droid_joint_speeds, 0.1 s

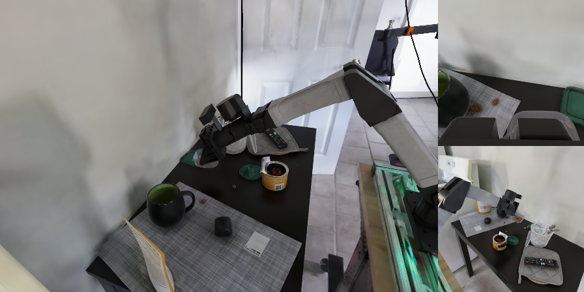R joints 0 133 102 -1 -15 -4, 619 46 103, 81 27 -52, 26 -96 -8, 1. Camera 312 565 555, 36 -76 -55, -92 -40 -5

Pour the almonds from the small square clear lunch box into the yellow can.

[0.03, -0.32, -0.20, -0.23, 0.33, 0.58, 1.00]
